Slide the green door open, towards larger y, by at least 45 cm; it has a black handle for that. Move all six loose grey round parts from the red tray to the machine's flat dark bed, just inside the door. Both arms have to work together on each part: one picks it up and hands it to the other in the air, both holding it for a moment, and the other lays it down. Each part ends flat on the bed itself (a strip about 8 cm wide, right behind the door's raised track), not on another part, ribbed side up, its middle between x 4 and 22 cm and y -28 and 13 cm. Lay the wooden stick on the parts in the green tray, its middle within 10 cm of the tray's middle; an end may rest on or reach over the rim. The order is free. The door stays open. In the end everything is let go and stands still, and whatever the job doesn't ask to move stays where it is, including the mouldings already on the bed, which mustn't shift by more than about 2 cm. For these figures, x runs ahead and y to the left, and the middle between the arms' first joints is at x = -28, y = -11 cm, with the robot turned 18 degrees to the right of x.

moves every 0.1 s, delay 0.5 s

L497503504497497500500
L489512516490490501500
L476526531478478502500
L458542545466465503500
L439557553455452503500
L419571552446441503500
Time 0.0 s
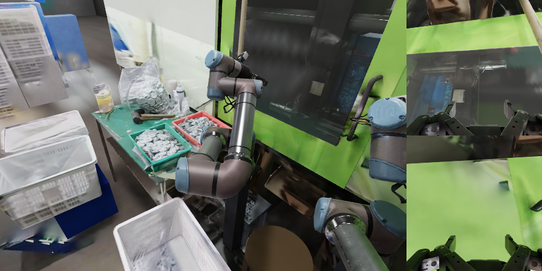C534 R670601396575551542446509584087 L575597511578546543450505586087

L403580542442433503500
L421564528454446502500
L415564513454444503500
L415561499456445503500
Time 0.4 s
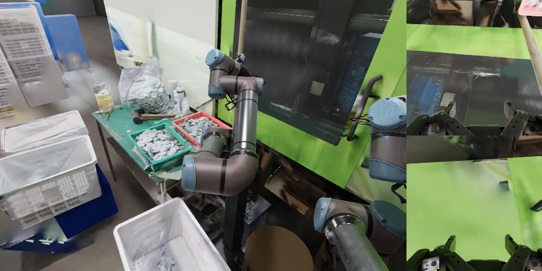C534 R670601396575551542446509584087 L570602517570554547437517576087

L415559489457445503500
L422553482461450503500
L439541481469460502500
L459526484480473502500
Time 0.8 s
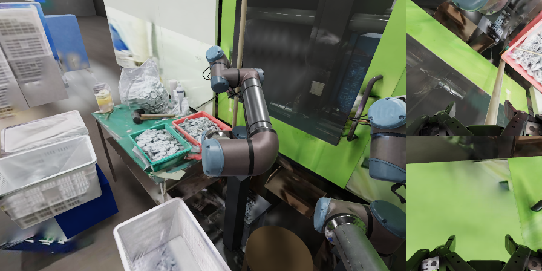C534 R670601396575551542446509584087 L551619528545576546411538524087

L476515490488484501500
L488507494494492501500
L494503497497496500500
L497501499
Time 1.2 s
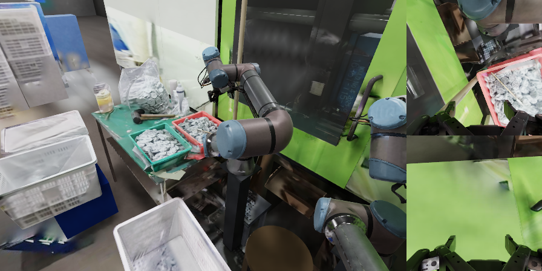C534 R670601396575551542446509584087 L531633527525591532411535471087

hold
hold
hold
hold
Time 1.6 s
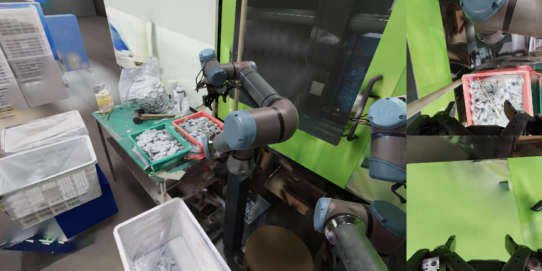C534 R670601396575551542446509584087 L524638524519595523417529452087

hold
hold
R499500502
R498498509501498500500
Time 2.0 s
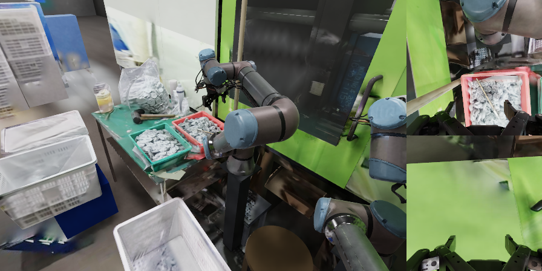C534 R670601396575551542446509584087 L523639524519596522418528450087

R494497520501496500500
R488495532503493500500
R479493544504490500500
R468492553505487499500
R455493559507485499500
R443494559508484498500
R435495556509484498500
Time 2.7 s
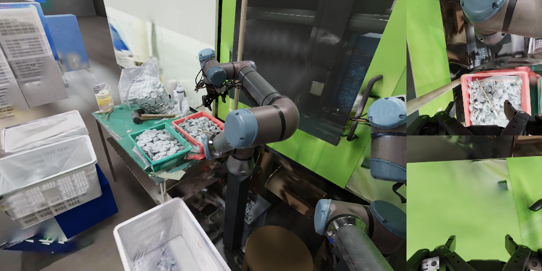C534 R670601398574551544445509583087 L523638524519596522418528450087

R431497548509484498500
R435498538509486498500
R447499526507489499500
R464499516505493499500
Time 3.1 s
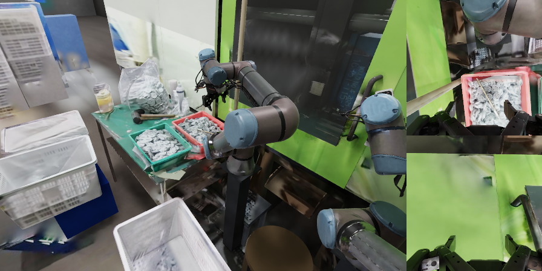C534 R665599408571549551439506579087 L523638524519596523418528450087

R478499509503496500500
R488499505
R494499502
R497499501
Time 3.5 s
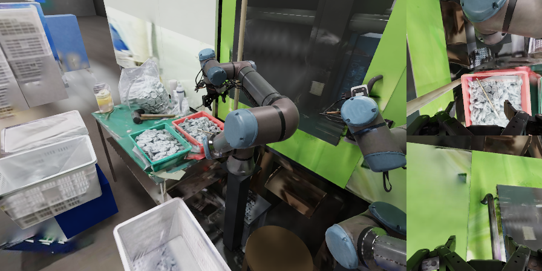C534 R648598422563543564428502569087 L523638524519595523418528450087

hold
hold
hold
hold
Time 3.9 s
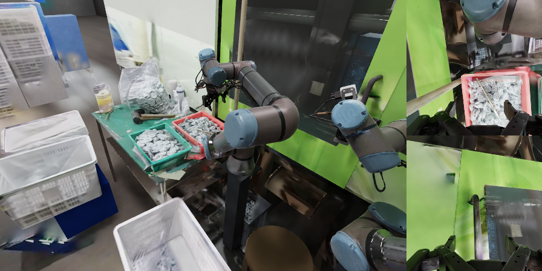C534 R641598425560541569425500566087 L523638524519596523418528450087

hold
L499503502499499501500
L495511508497496501500
L491524517494491503500
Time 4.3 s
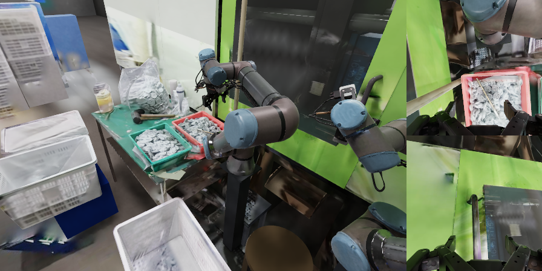C534 R641598425560541569425500566087 L523638524519596523418528450087

L486538527491485504500
L482552536489480506500
L480564541487475509500
L480571543487472511500
L482575541488471512500
L485573537490471513500
L487567531493474513500
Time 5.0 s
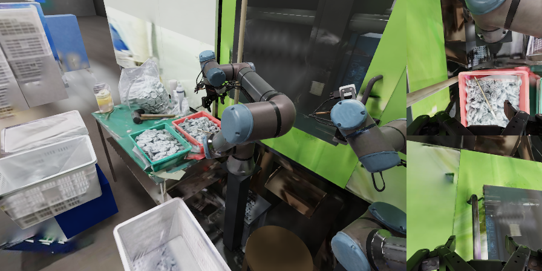C534 R641598425560541569425500566087 L521643527516597520421524444087

L490557524495477512500
L493543517497483509500
L496528511498489506500
L498516506499494503500
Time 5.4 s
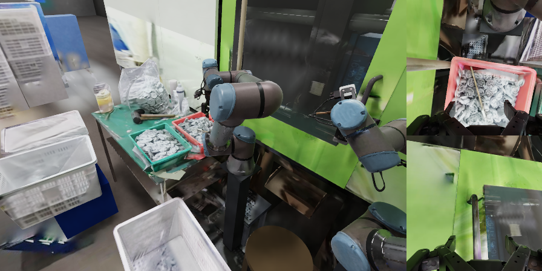C534 R641598425560541569425500566087 L516659538505599511434511426087

L499508503499497502500
L500504501
hold
hold
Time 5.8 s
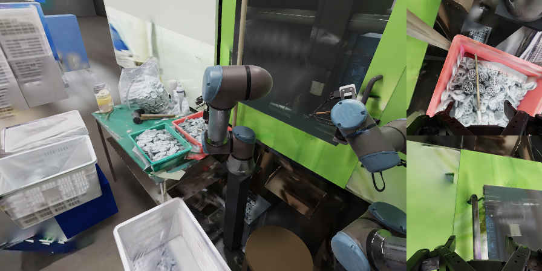C534 R641598425560541569425500566087 L514673543494600506448502414087

hold
hold
hold
hold
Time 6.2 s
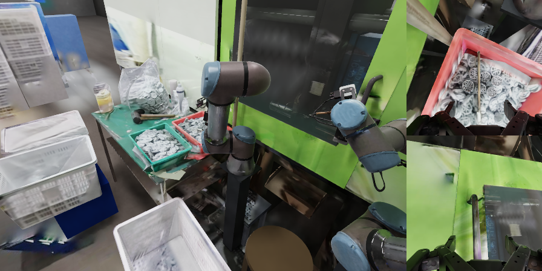C534 R641598425560541569425500566087 L513676545491599505453500412087

R502502502 L499505500500500500460
R503503503 L498510500500500500460
R507506507500500499490 L497516500500500500460
R510508509500500500490 L496519500
R512510511500500500483 L496521500500500500460
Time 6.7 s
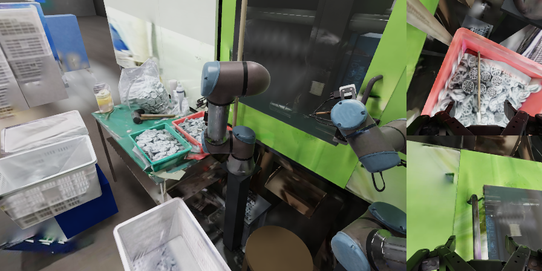C534 R641598425560541569425500566087 L513677545490599504453499412087

R513512512500500500483 L496522500500501500460
R514512513500500500485 L496523500500501500468
R514512513500500500487 L496523500500501500468
R514511513500500500486 L497523501500500500481
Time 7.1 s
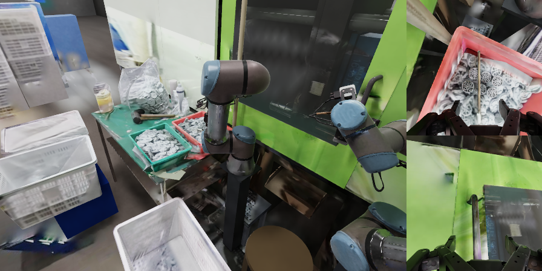C534 R642599426560541569425500566087 L513679545490599504453499412066

R514511514500500500488 L497523501
R514511515500500499487 L498520501
R514510515500500499488 L498517501
R512509514500500499491 L498514500
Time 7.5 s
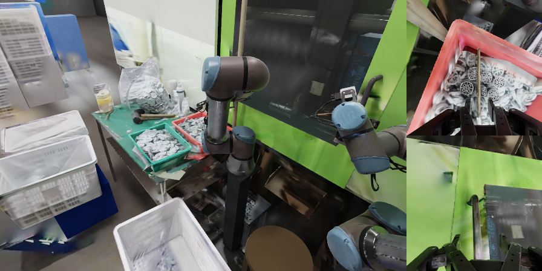C534 R644601428560541569425500566072 L512683545490599504453499412034

R511508512500500500492 L499512500
R507505509500500500486 L499509500
R505504506500500500488 L499508500
R503502503499500500481 L499505500
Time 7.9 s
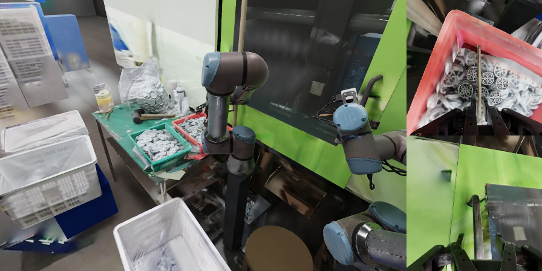C534 R648604432560541569425499566059 L511689545490599504452499412015

R502501502499500500481 L499503500
R501501501499500500484 L500502500500500499485
R501501501500500500486 L500501500500500499485
R501500501500500500487 L500501500500500499485
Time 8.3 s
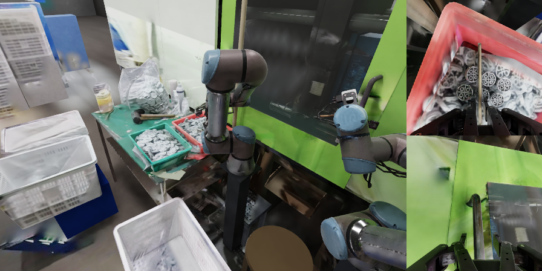C534 R650606435560540569425500566050 L511692545490599504453499412015

R501500501500500500489
R500500500500500500473 L500500500500500500492
R500500500500500500474 L500500500500500500492
R499500500500500500478 L500497500500500500492
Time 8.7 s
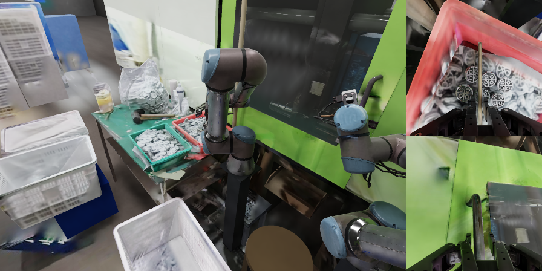C534 R651606435560541569425500566033 L511693545490599504453499412015

R500500500500500500480 L500494500
R500500500500500500481 L500488500
R500500500500500500481 L500483501
R500500500500500500481 L500484501
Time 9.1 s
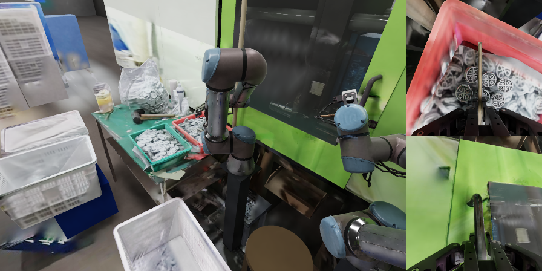C534 R651606435560541569425500566021 L511693545491599504453500412009

L500483501
L500483501
L500484500
L500484500
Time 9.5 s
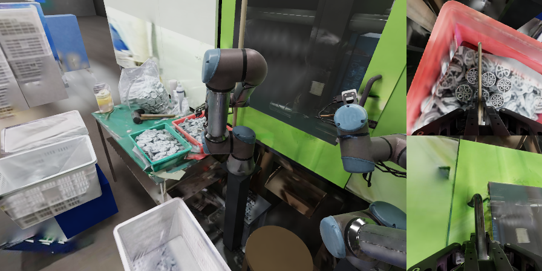C534 R651606435560541569425500566019 L511693545491600504453499412009

L500485500
L500486501
L500487501
L500488501
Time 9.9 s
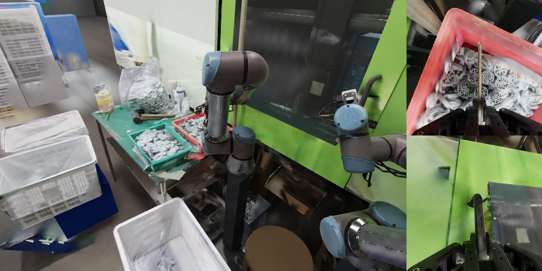C534 R651606435560541569425500566019 L511689545491600504453500412009

L500489501
L500489501
L500490501
L500491500
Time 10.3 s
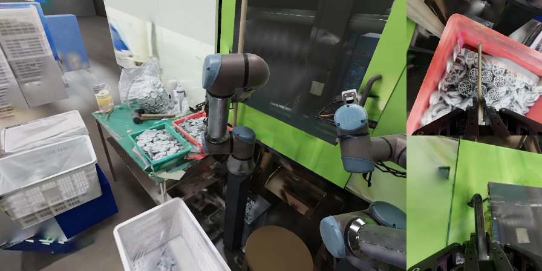C534 R651606435560541569425500566019 L511685545491600504453500412009

L500492500
L500493500
L500494501
L500494501
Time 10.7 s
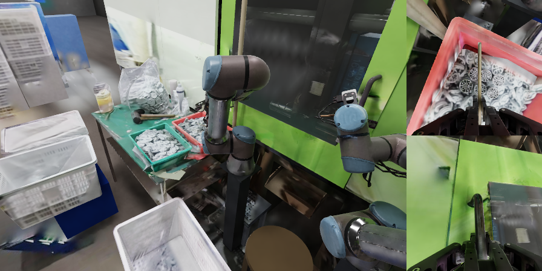C534 R651606435560541569425500566019 L511683545491600504453500412009

L500494501
L500494501
L500494500
L500494500
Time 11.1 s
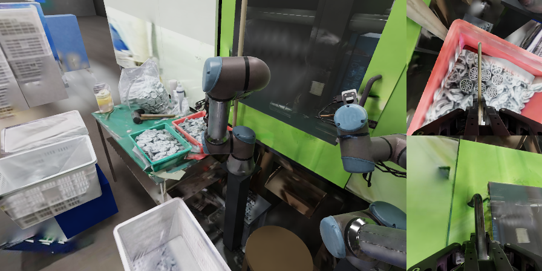C534 R651606435560541569425500566019 L511681545491600504453500412009

L500495500
L500495501
L500495501
L500495501
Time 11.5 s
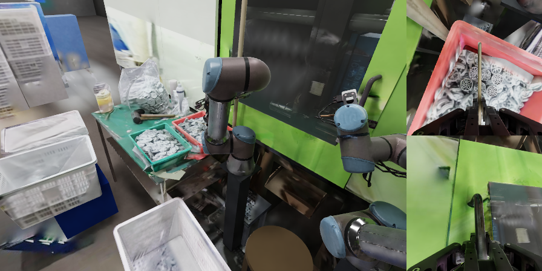C534 R651606435560541569425500566019 L511680545491600504453500412009

L500494501
L500495501
L500496500
L500497500
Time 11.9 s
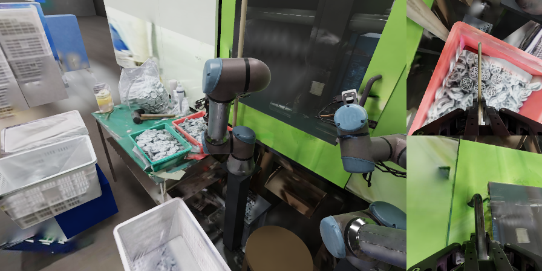C534 R651606435560541569425500566019 L511679545491600504453500412009

L500498500
hold
hold
R498500502500498500490 L497498500
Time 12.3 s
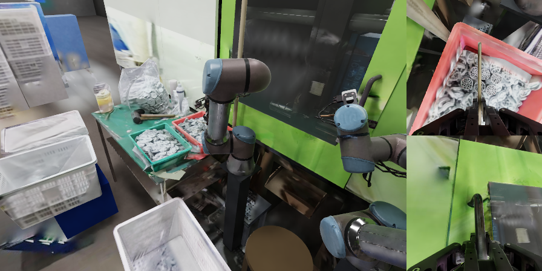C534 R651606435560541569425500566019 L511678545491600504453500412009

R496500505500497500490 L495499499
R492500509501494500490 L489498496501501501492
R489500513501493500490 L485499494
R486500517501491500490 L482499493
R484500518501490500490 L479499492
R484500519501490499490 L478500491501501501492
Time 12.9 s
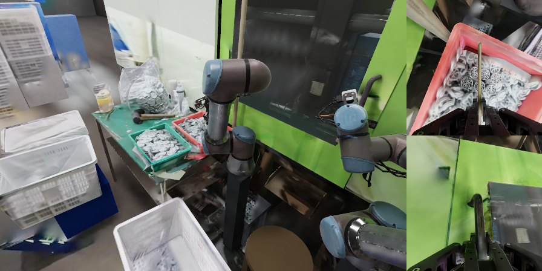C534 R651606435560541569425500566019 L511677545491600504453500412009

R484500519501489499490 L477500491
R483500520501489499490 L477500492
R483500520501489499490 L477500492500501501492
R483500520501489500490 L477500492
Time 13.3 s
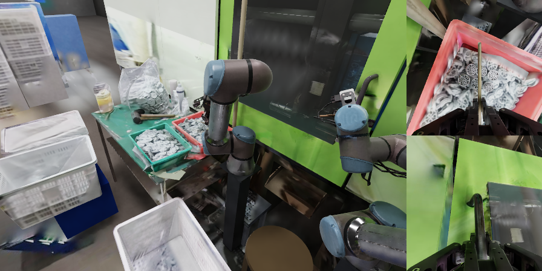C534 R649606438556540572421500561019 L508677544491599505452500412009

R483500520501489500490 L477500491500502501492
R483500520501489500490 L477500491
R484500519501489500490 L477500491
R484500519501490499490 L477500491501501501492
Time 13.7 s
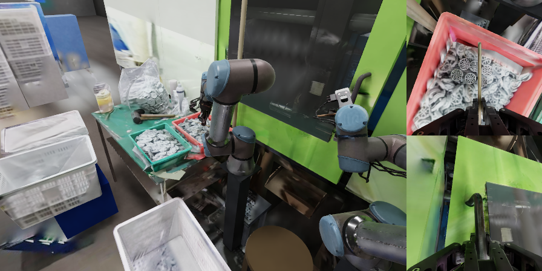C534 R645606443550539577416500554019 L503677542490599506451500413009

R484500519501490499490 L478500492
R484501520501490499490 L478500492501501501492
R484501520501490499490 L478500492
R484501520501491500490 L478501492501501501492
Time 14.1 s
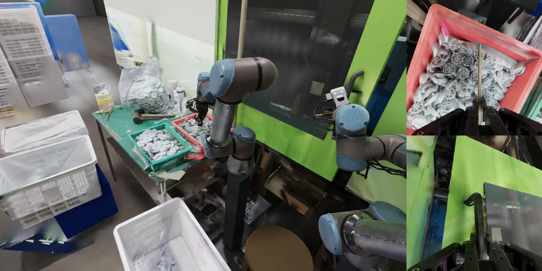C534 R641606448543539582411500546019 L497677540490599506450500413009

R484501520501491500490 L477501492
R484501519501491500490 L477501491501502501492
R484501519500492500490 L477500491
R484500519500492500490 L477500491
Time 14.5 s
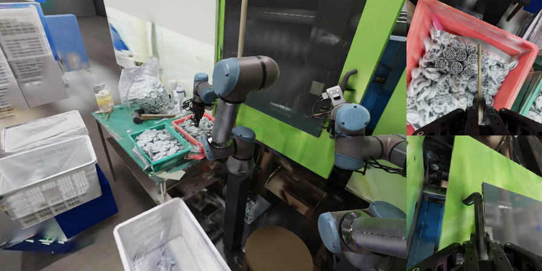C534 R637606452536538585408500539019 L492677538489599506450500414009

R484500520500492500490 L477500491
R483500520501492500490 L477500492500501501492
R483500520501492499490 L478500492
R484500520501493499490 L478501492500501501492
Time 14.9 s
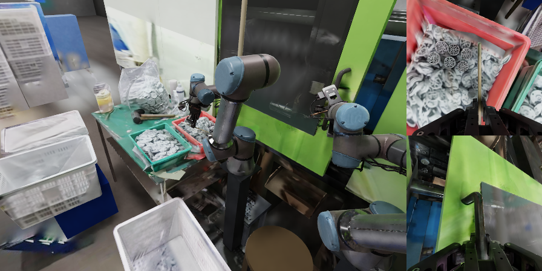C534 R633606457529537588405499531019 L486677536488599507449500414009

R484500519501493499490 L478501492501501501492
R484500519501493500490 L477501491
R484500519501493500490 L477500491501501501492
R484500519501493500490 L477500491
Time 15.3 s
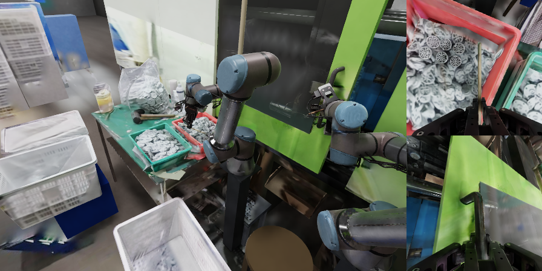C534 R629606461523537590403499525019 L481677534488599508448500415009

R484500520501493500490 L477500491501502501492
R483500520501493500490 L477500492
R483500520500493500490 L477501492
R484500520500494500490 L477501492500501501492
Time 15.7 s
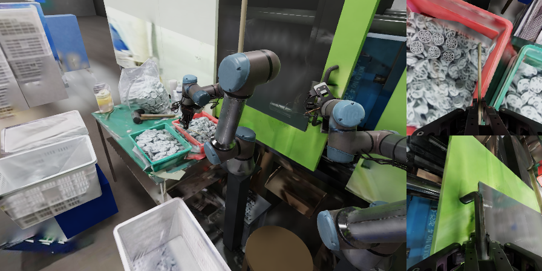C534 R625606466518536592402500519019 L476677532487599508447500415009

R484500519500494500490 L478501492
R484500519501494500490 L478501491500501501492
R484500519501494500490 L478500491
R484500519501495500490 L477500491501501501492
